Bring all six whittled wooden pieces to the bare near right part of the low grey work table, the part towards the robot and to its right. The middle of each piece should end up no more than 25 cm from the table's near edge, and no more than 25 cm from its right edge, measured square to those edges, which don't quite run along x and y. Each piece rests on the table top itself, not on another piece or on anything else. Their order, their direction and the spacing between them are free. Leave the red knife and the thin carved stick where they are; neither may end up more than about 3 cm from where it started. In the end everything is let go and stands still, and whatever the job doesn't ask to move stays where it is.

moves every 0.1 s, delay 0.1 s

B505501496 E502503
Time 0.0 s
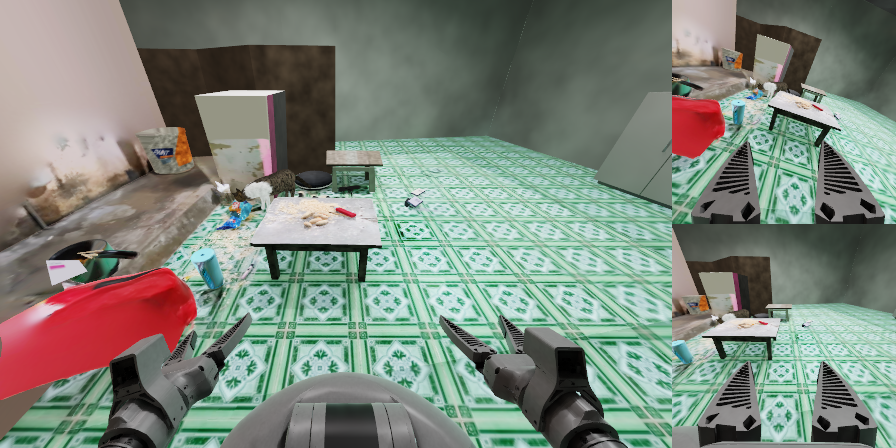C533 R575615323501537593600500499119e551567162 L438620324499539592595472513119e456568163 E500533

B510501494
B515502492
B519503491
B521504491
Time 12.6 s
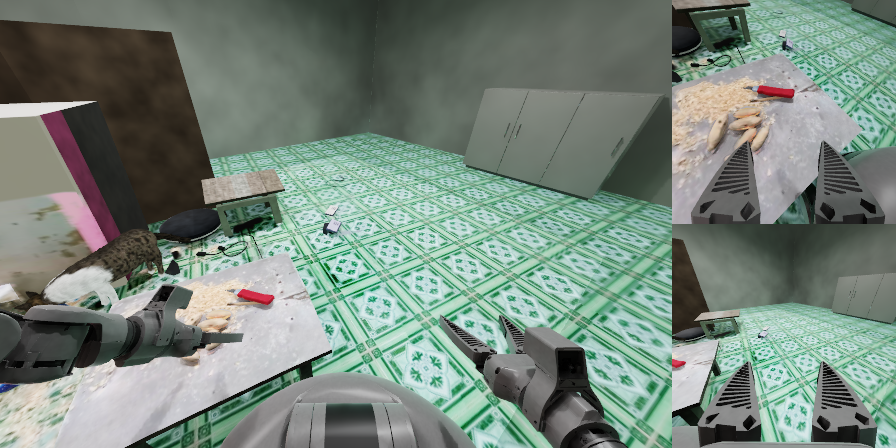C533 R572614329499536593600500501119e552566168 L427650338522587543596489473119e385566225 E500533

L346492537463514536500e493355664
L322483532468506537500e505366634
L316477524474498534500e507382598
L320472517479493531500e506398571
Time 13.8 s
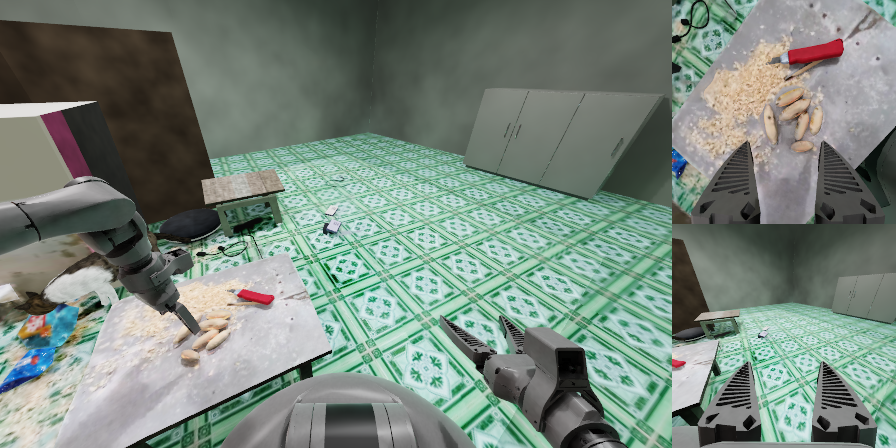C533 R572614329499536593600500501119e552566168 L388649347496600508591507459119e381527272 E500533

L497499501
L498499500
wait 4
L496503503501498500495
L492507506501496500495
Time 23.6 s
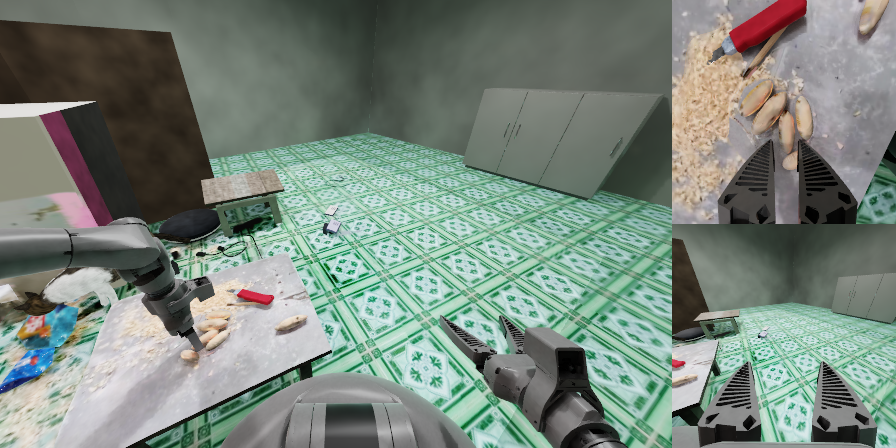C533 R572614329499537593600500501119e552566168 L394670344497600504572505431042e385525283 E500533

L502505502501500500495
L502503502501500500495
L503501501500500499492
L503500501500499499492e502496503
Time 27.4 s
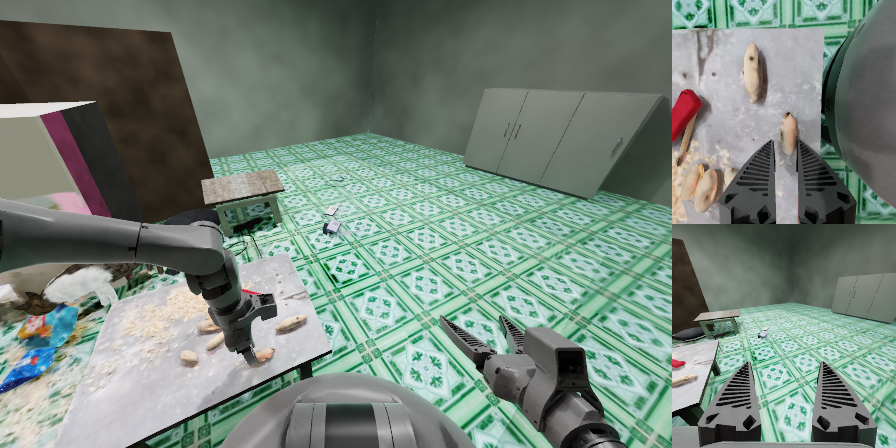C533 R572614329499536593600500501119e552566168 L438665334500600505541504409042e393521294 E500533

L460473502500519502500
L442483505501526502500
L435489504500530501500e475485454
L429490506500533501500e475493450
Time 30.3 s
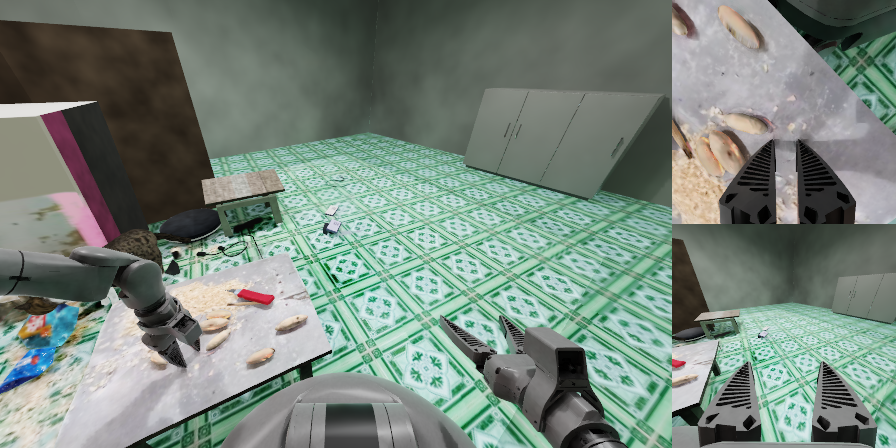C533 R572614329499536593600500501119e552566168 L393671334497600504467503406035e384518278 E500533

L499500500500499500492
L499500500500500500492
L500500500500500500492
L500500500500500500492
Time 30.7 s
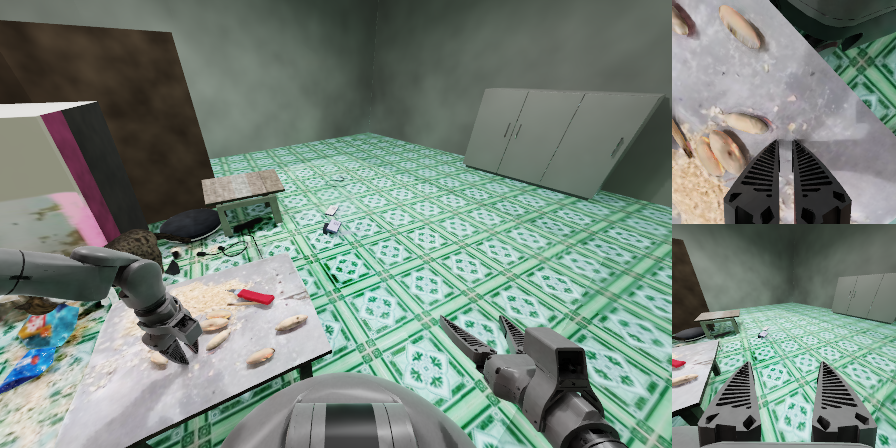C533 R572614329499536593600500501119e552566168 L393671334497600504468503405020e384518279 E500533

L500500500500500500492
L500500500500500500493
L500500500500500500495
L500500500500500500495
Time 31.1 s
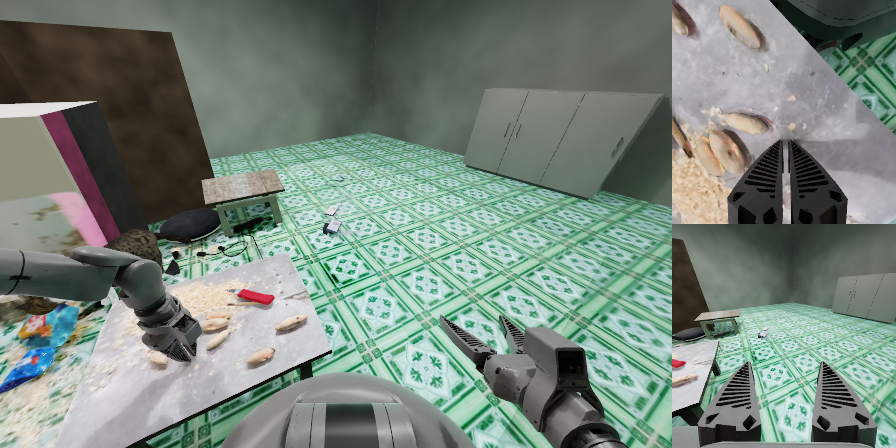C533 R572614329499536593600500501119e552566168 L393671334497600504468503405006e384518279 E500533

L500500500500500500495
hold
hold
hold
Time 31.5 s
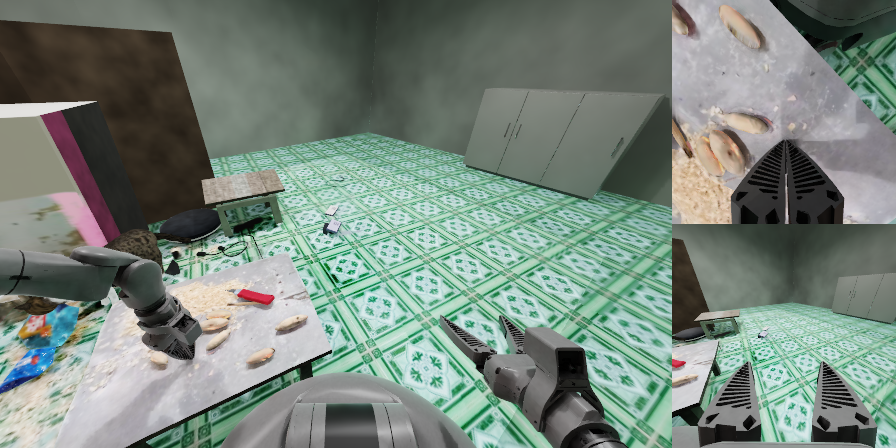C533 R572614329499536593600500501119e552566168 L393671334497600504468503405000e384518279 E500533

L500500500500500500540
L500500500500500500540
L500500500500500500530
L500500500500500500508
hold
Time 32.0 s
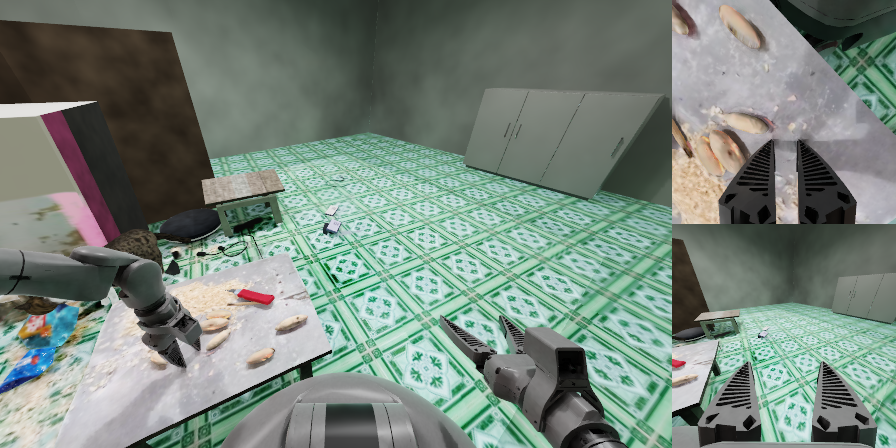C533 R572614329499536593600500501119e552566168 L393671335497600504468503405041e384518278 E500533

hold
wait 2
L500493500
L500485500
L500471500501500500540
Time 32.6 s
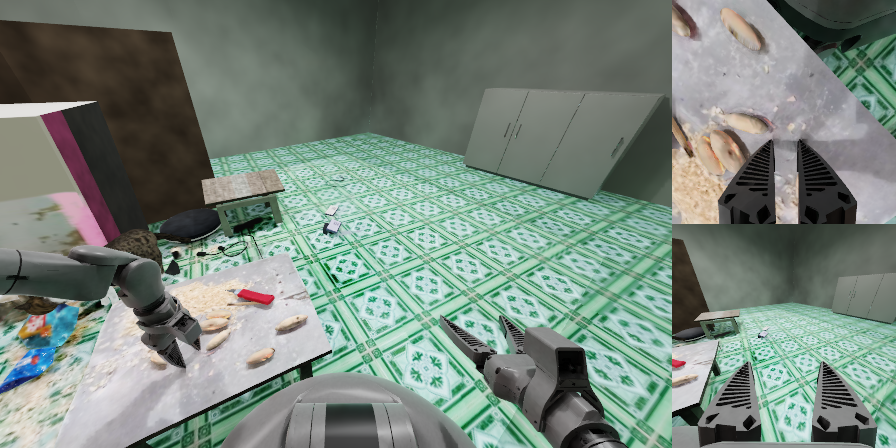C533 R572614329499536593600500501119e552566168 L393669334498600504468503405041e383518277 E500533

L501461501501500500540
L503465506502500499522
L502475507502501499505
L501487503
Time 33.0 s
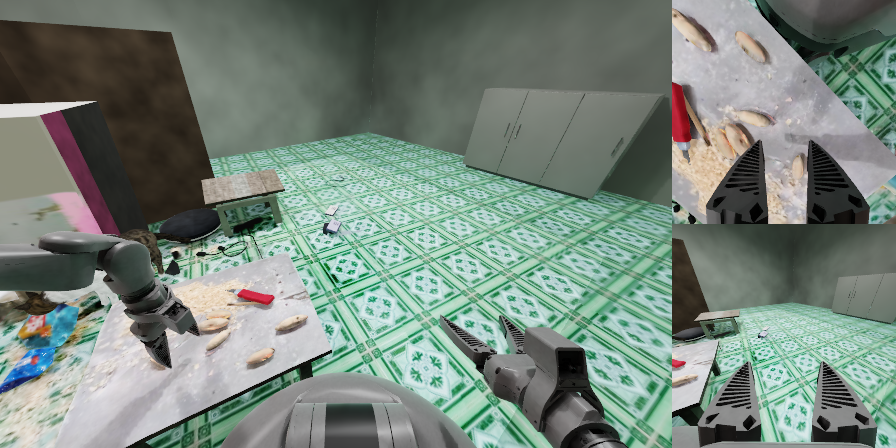C533 R572614329499537593600500501119e552566168 L393658333498600504468503405080e380517267 E500533

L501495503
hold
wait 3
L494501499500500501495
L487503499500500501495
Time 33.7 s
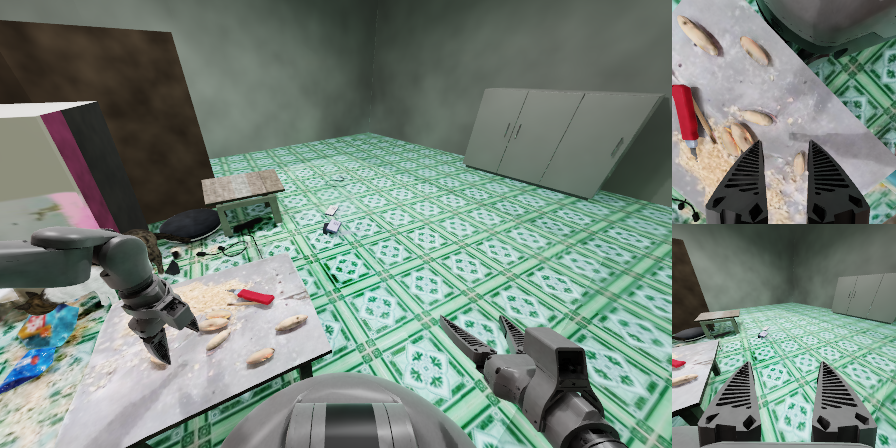C533 R572614329499537593600500501119e552566168 L393655334498600505468504405080e379517265 E500533

L472507498500501501492
L461510497500501501492
L460510497500501501492
L461510496500501501492
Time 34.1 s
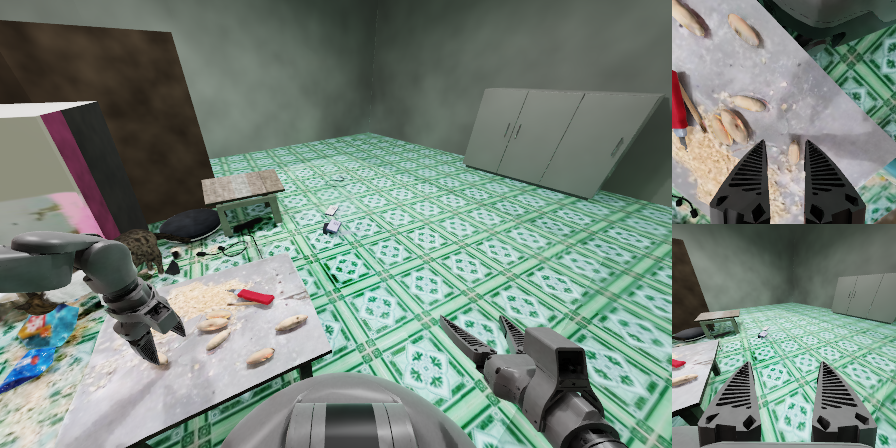C533 R572614329499537593600500501119e552566168 L382658333497600505467504406067e379518264 E500533

L471508496500501501492
L481505497500500500492
L491503499500500500492
L496501500499500500492
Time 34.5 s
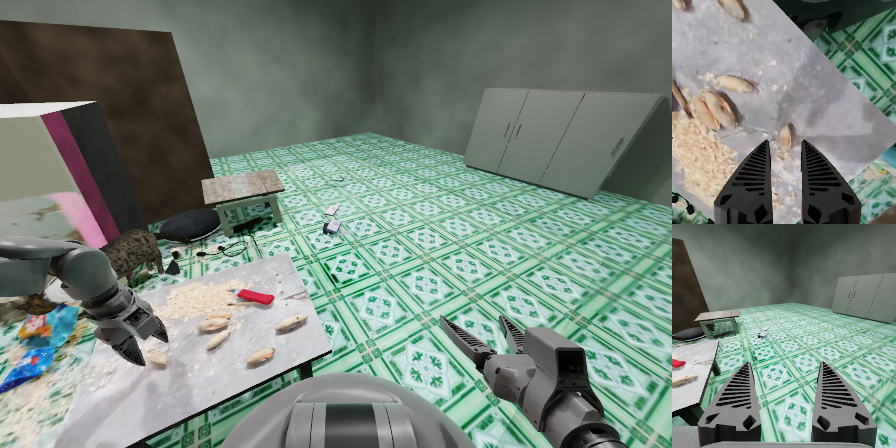C533 R572614329499537593600500501119e552566168 L373661332496600505466504406054e379519264 E500533

L499500500500500500494
Le498505496
hold
L500501497
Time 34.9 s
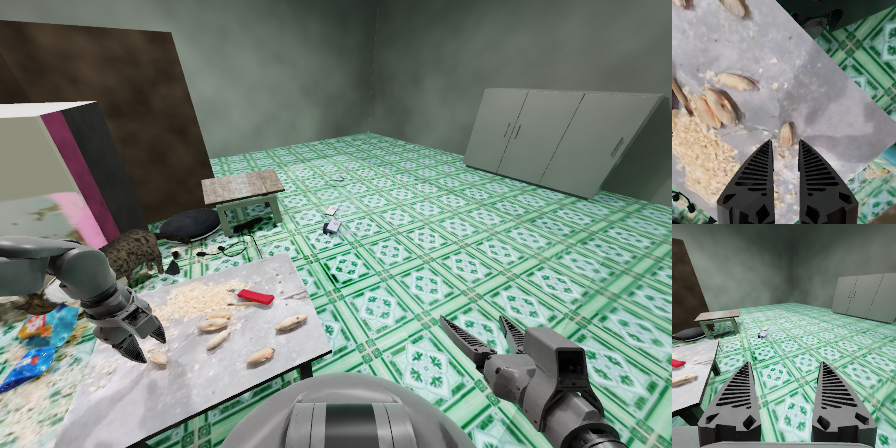C533 R572614329499537593600500501119e552566168 L372661333497600506466504406046e379519265 E500533

L500501498
hold
hold
hold
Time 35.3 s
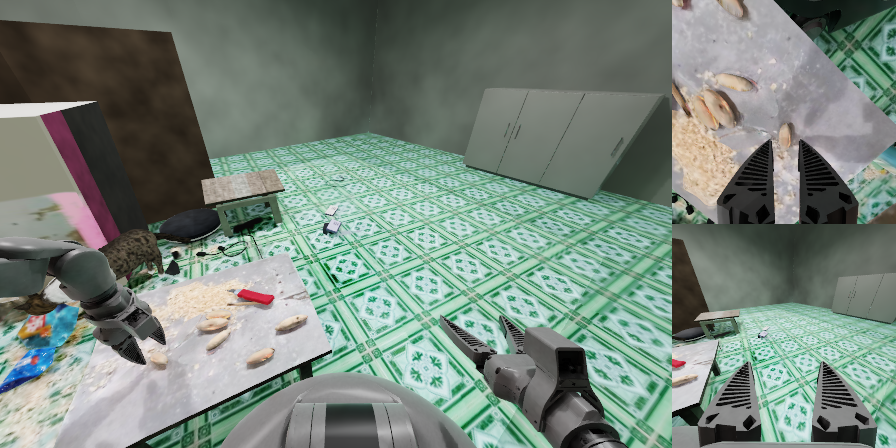C533 R572614329499537593600500501119e552566168 L372661332497600505466504406046e379519265 E500533

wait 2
L499506500499502500500
L499513501499504500500
L500515500
L501515498e503504510
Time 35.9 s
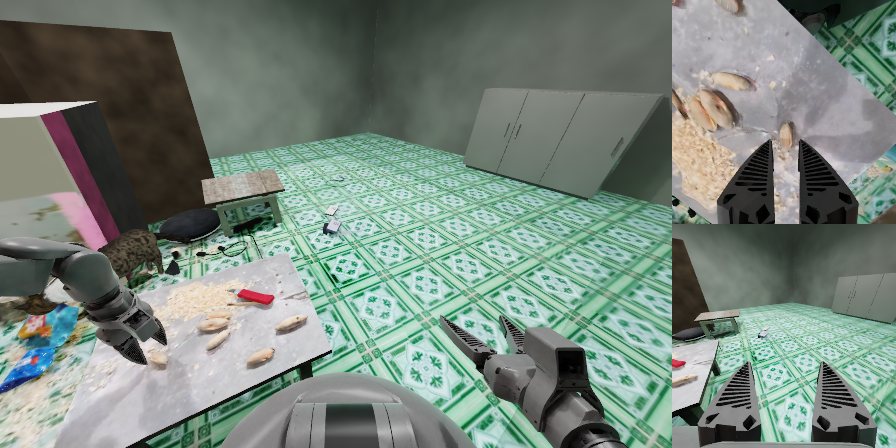C533 R572614329499537593600500501119e552566168 L371664333496600505462503407046e380519269 E500533

L501513499e502505508
L500516495
L501512498
L501510501
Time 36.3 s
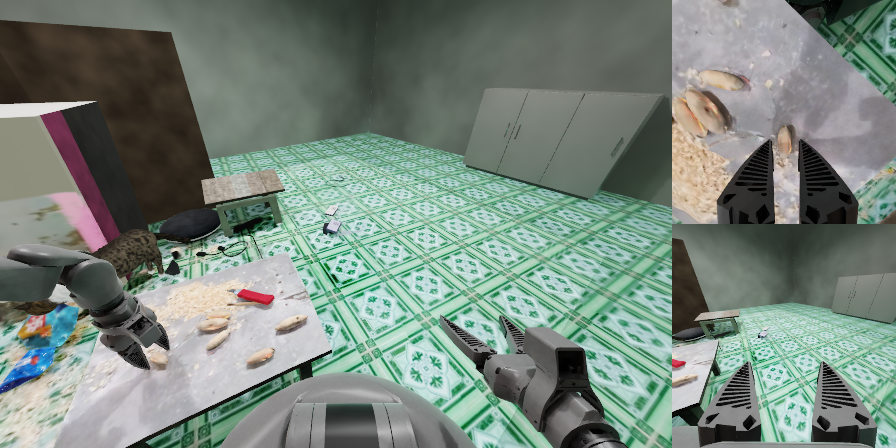C533 R572614329499537593600500501119e552566168 L372669332496600504462503408046e381520273 E500533

L500506502501499500495
L500503501501499500495
L500501501500499500492
L499500501500500500492
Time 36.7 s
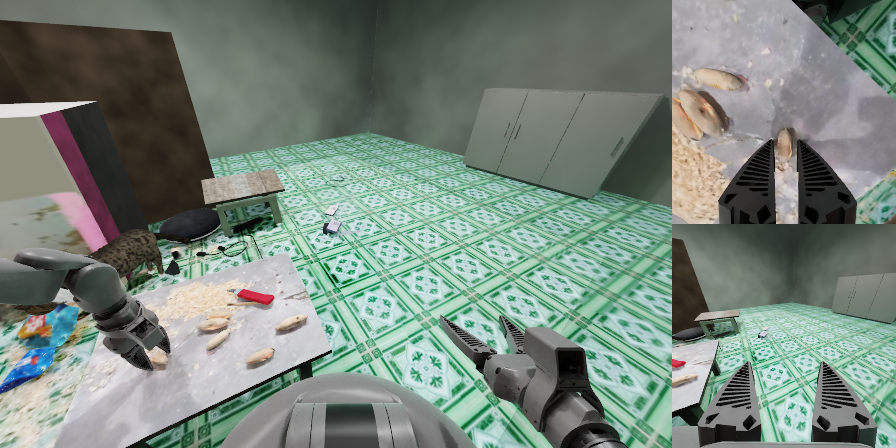C533 R572614329499537593600500501119e552566168 L372671332496600505462503407039e382521274 E500533

L500500501500500500492
L501500501501500500492
L501500501500500500492
L499500501500500500492
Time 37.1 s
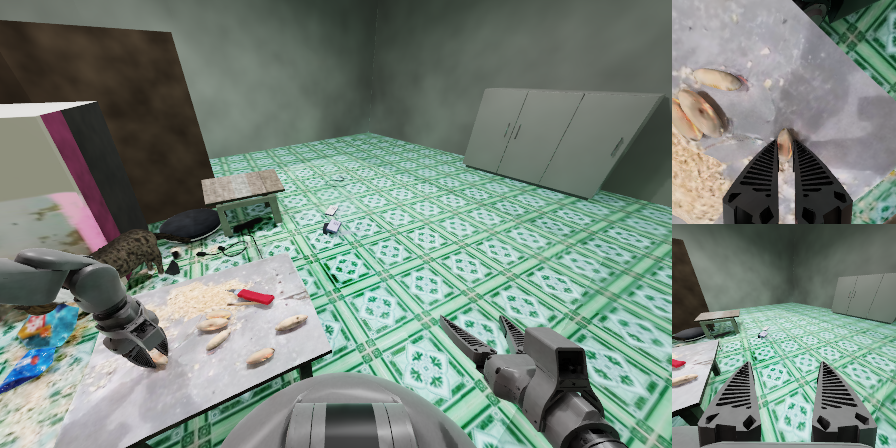C533 R572614329499537593600500501119e552566168 L372671332496600505462503407026e382521274 E500533

L500500501500500500492
L502500500500500499495
L502500500500500499495
L501500500500500500506
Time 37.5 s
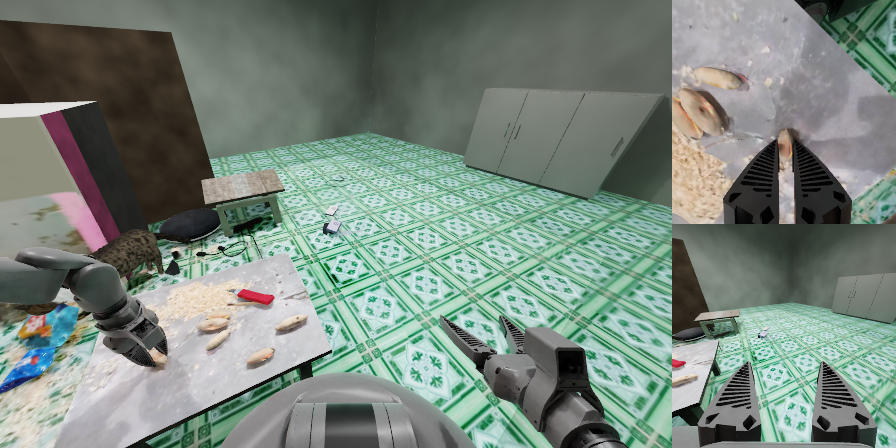C533 R572614329499537593600500501119e552566168 L372671333496600505462503407024e382520274 E500533

hold
hold
L498493500
L498486500
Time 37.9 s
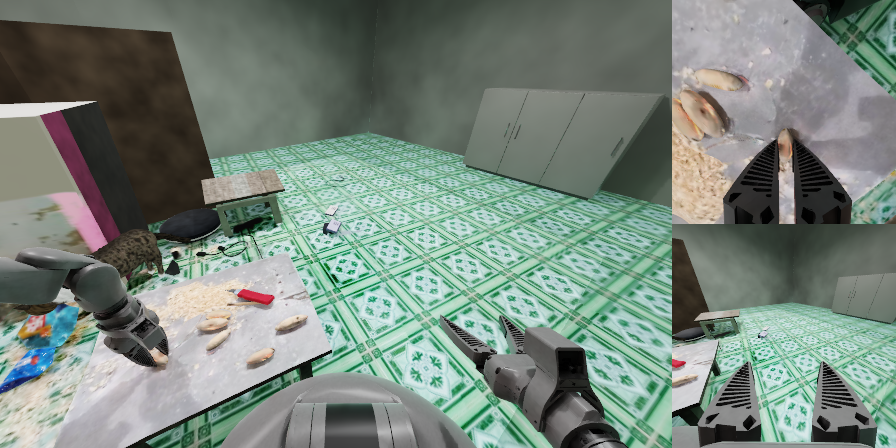C533 R572614329499537593600500501119e552566168 L372671333496600505462503407024e382520273 E500533

L505474502500499500500
L511465504501498499500
L531471513502489499500
L551481519502480498500
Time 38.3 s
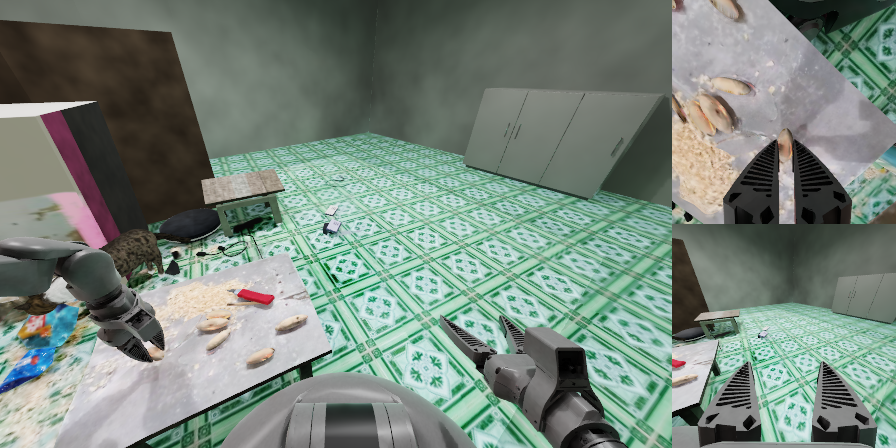C533 R572614329499537593600500501119e552566168 L377660333497600504469503405024e380518268 E500533

L560491517501478498500
L559499513500478499500
L559503511499478500500
L558505508498479500500
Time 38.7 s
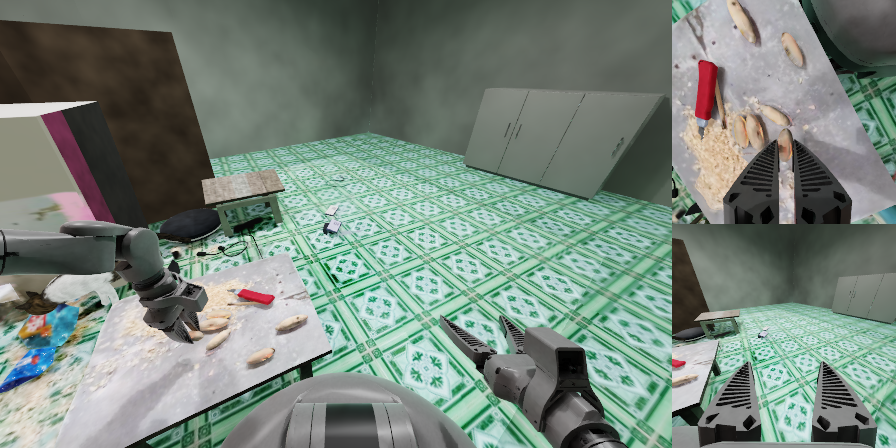C533 R572614329499537593600500501119e552566168 L403656343500600507504507400024e384515277 E500533

L558507506498479500500
L558508506498479500500
L554514504498480500500
L550519502498480500500e524528534
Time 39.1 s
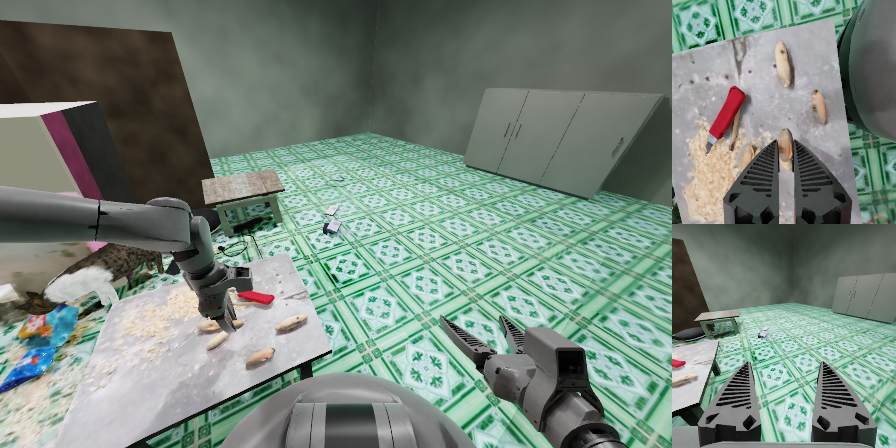C533 R572614329499537593600500501119e552566168 L425656349501600507532507405024e392515291 E500533

L533528498498489501500e520530526
L518538491496498502500
L509530494
L505520498
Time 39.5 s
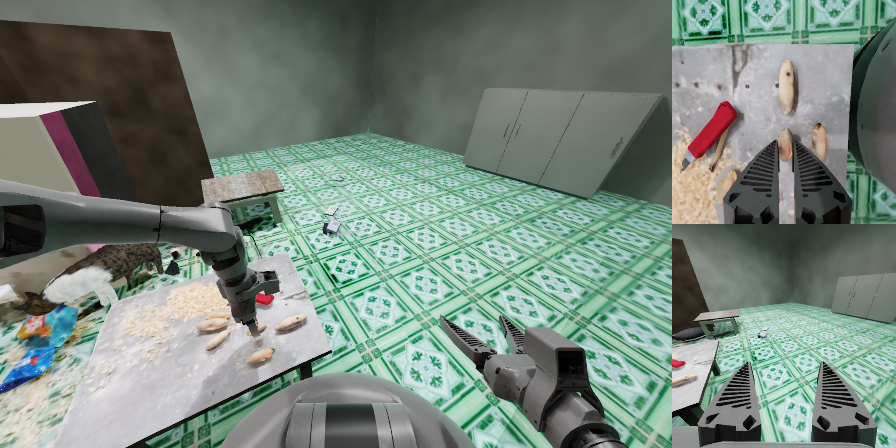C533 R572614329499537593600500501119e552566168 L438667351499600505544505410024e400524301 E500533

L502512499
L501507500
L501504501501500500516
L500502501501500500516
